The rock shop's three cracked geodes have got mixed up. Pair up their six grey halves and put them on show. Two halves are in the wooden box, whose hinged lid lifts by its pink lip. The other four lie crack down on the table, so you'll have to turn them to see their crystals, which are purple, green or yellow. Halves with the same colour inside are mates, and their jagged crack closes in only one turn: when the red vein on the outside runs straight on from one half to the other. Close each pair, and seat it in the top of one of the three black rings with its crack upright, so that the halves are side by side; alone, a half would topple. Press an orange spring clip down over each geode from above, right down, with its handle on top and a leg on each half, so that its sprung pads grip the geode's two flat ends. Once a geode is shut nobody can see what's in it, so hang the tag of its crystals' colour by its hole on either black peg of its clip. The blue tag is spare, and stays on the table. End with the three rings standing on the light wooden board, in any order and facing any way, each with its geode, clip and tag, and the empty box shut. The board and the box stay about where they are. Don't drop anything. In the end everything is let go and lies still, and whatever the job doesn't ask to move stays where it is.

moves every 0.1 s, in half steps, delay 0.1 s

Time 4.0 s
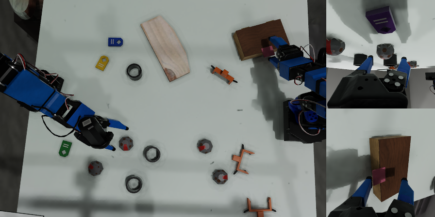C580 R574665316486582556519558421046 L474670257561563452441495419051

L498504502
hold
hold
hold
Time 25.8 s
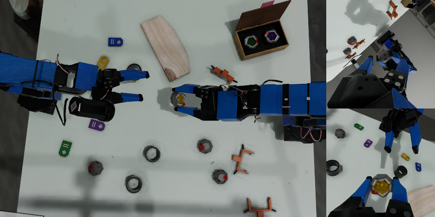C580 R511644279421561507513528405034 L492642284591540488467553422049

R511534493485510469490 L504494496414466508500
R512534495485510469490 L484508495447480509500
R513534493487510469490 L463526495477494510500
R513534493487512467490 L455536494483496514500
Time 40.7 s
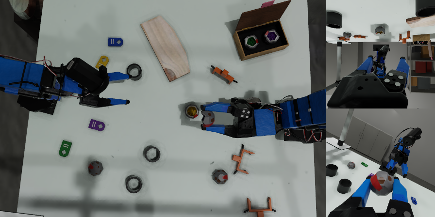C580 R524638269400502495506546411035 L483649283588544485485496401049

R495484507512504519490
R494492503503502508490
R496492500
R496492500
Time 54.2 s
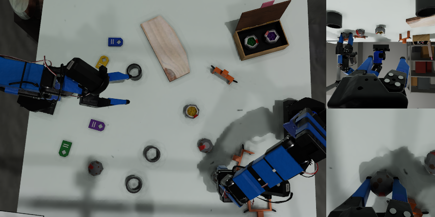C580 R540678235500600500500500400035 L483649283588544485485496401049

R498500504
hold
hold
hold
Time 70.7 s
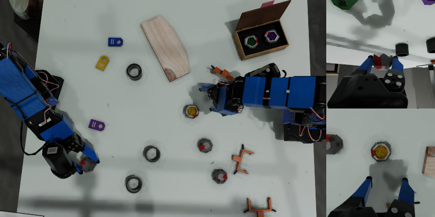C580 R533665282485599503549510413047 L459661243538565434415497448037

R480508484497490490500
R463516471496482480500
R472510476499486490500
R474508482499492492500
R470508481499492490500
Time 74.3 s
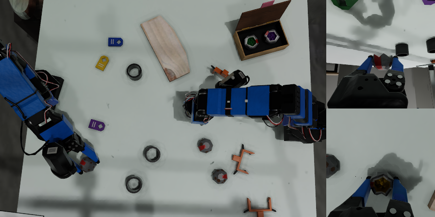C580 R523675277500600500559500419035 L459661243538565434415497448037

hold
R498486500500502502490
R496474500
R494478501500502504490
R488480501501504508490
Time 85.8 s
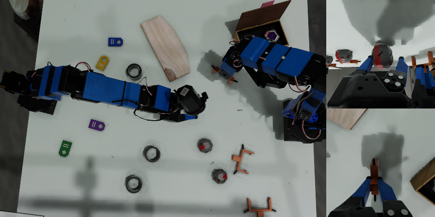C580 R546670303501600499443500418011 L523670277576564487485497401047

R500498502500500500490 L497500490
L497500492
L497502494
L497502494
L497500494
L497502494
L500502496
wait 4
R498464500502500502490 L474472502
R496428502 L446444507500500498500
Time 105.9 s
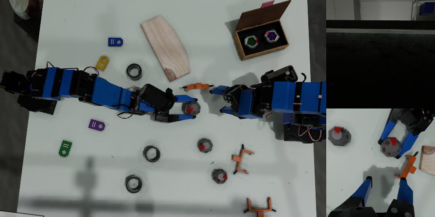C580 R538662283469595507550522416045 L523668277598514484484496401036

R520504568501522484500 L502486500
R520502564499520486500 L502494500
R528504562497520484500 L493490507500498504490
R534504563495520484500 L483490512501496512490
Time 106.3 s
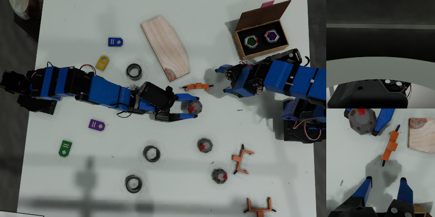C580 R542663296481598511540518410045 L523666277598514484484496401036

R536502563495522486500 L481490514499496514490
R541502559493522489500 L475492516499496516490
R549504556493520489500 L472492519500494520490
R551504554491520489500 L470492521500494522490
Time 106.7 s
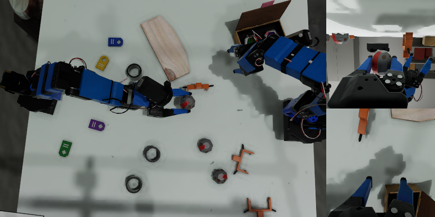C580 R550663308492599509528511405045 L518665280595528487488496401036

R554504547489520491500 L472492519500494520490
R558504543489520493500 L472492519500494518490
R560504541487520493500 L471494517500494520490
R543502530491516495500 L483492512499496512490
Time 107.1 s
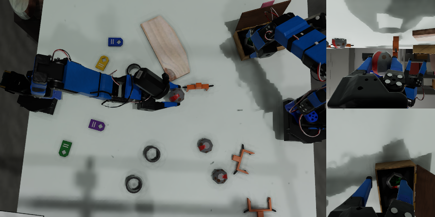C580 R562664317499600502515502401045 L511665285589545492493495400036

R517500513496508498500 L473492516500494518490
R504500504 L458492526499490530490
L455492530499488532490
L454492528499488532490
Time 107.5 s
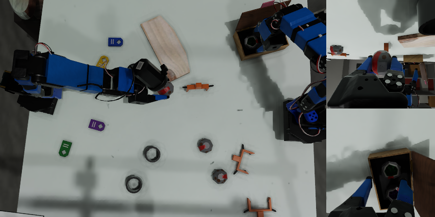C580 R565664320500600500510500401045 L503664289579561497500495400036

L456492528497486530490
L456492528497484530490
L456492528497484530490
L460490528497484528490
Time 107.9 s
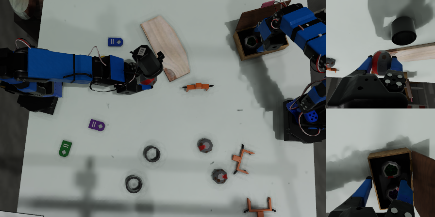C580 R566664320500600499510499401045 L492664295559581502512494401036

L466484527494482525490
L466486527494482525490
L483488516497490512490
L485490513497490508490
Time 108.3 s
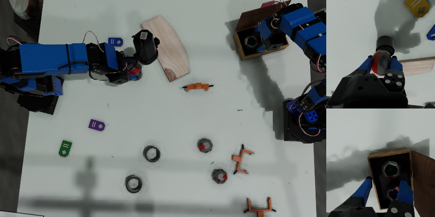C580 R566664320501600499510499401045 L484664301539592505525495403036

L479490516495488514490
L482492518495488514490
L493492511499492506490
L491496509499494506490
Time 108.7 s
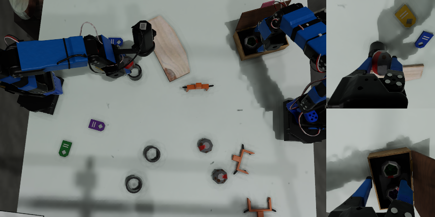C580 R566664320501600499510499401045 L479662304528596505532496405036

L491496507497494508490
L491496509497492506490
L493496509499492506490
L491496509497494506490
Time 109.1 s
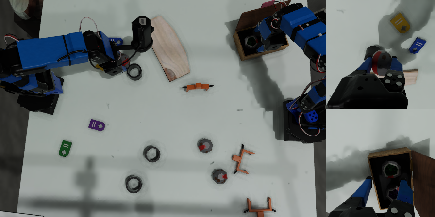C580 R566664320501600499510499401045 L476662305521598504537496407036

L493496509499494506490
L494498505498496504490
L500496504
L502498502
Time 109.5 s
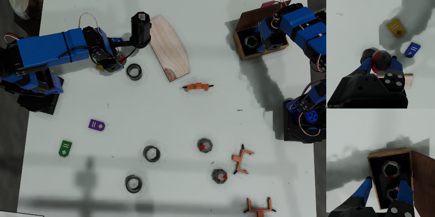C580 R566664320501600499510499401045 L474662306517599503540496409036

L504498502
L504496502
L504496500
hold
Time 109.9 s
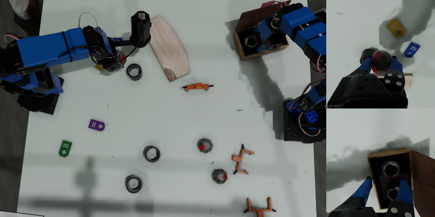C580 R566664320501600499510499401045 L475662307517599504541496409036

hold
R493512515502492502500 L521500488495510512490
R487522529504486502500 L542498476492518525490
R492532519502492500500 L546498476492520525490
R498536502498498500500 L541498482494518521490
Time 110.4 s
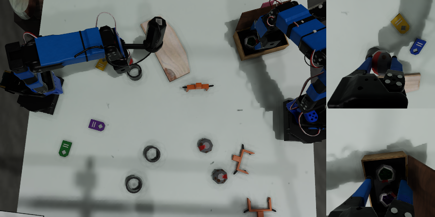C580 R564667323500600500516500401045 L480662304504600499534497406036

R502536496 L525500488497512512490
R500534498 L509504493498506504490
R500522498 L502506498
R503518492 L500510498499502506490
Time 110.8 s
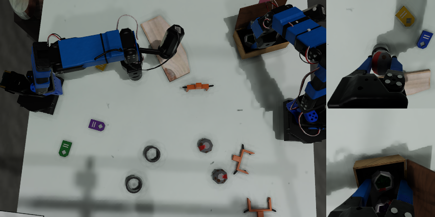C580 R564672325499600502516502401045 L484662303495600497530498405036

R501510494 L500514496499502508490
L500516496499502508490
L500516498499502506490
L500512498
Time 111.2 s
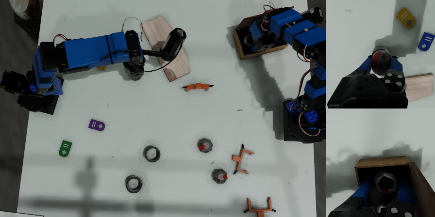C580 R564674324500600500516500401045 L484665303490599495530499405036

L502508496500502502490
L500510496
L500512498500502502490
L498514496
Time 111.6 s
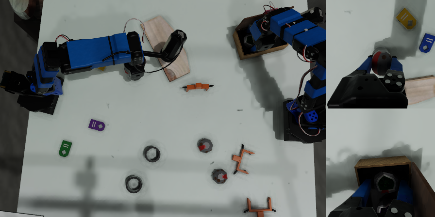C580 R564674324500600500516500401045 L484666303489599495530499405036

L500510498
L500508498
L498508496
L498508496
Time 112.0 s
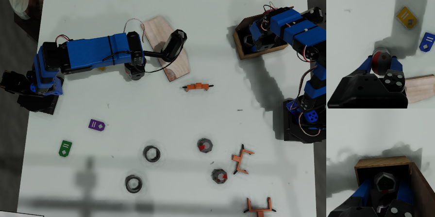C580 R564674324500600500516500401045 L484666303490599495530499405036

L498508496
L498508496
L498508498
L498506498
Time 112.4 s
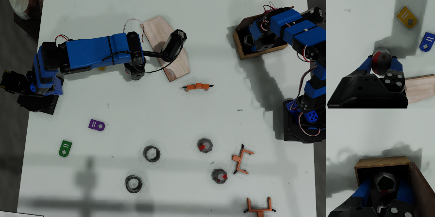C580 R564674324500600500516500401045 L484666303490599495530499405036

L498506498
L500506498
L500504498
hold
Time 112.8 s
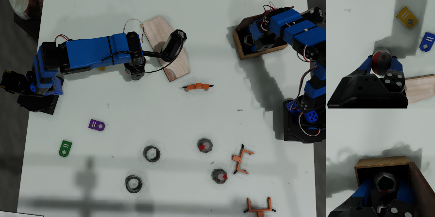C580 R564674324500600500516500401045 L484666303490599495530499405036

L498504498
hold
R500498502500502500460 L500502500500500502514
R501496506500502500460 L500502500500500502513
R499498506500500500466 L500502496500502502511
R500500502498500500466 L508482499501502492500
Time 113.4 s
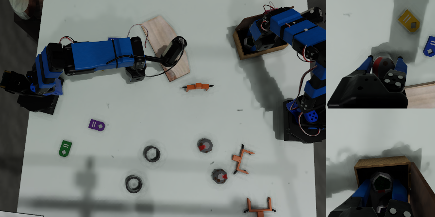C580 R564674324500600500516500401035 L483670302485599494529499404046

R500500502500502500466 L504488500
L504488502
L504490502
L504490502
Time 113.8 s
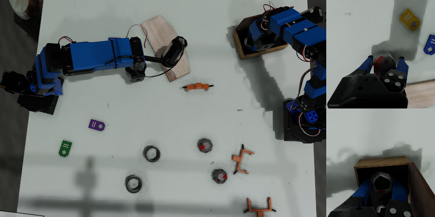C580 R564674324500600500516499401035 L483669301486599495528499404047

L504490504
L504490504
L502492502
L500494502
L500496502
hold
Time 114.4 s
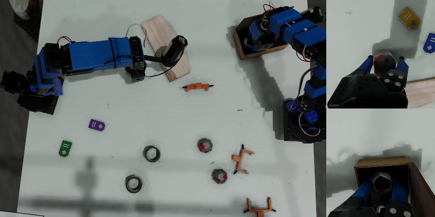C580 R564674324500600499516499401035 L484669301487599495527499404047

hold
R500456502 L502462500503500488500
R498414502502500502490 L502428502506500473500
R493434509510498503490 L496454500503500484500
R490474505510496503490 L492494499
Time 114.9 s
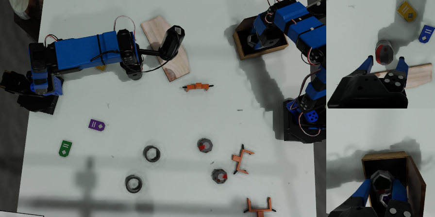C580 R564666324501600497516497401035 L485659302503600498527498404047

R485490489517490509490 L512506497501502494500
R480488482529488513490 L534506499504504478500
R478488474533484515490 L546506500505506467500
R478490474534484517490 L546508496507508467500
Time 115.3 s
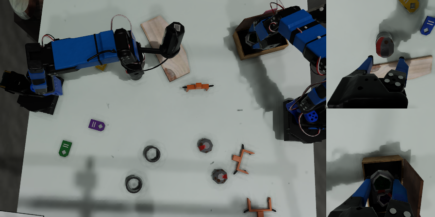C580 R562663322494599512521513403035 L489658302514599500526497403047

R480490476530486515490 L546512494505508469500
R482490478526486516490 L546512494505506469500
R489492487517492509490 L546512496505506469500
R495494494506496503490 L548508496505506467500
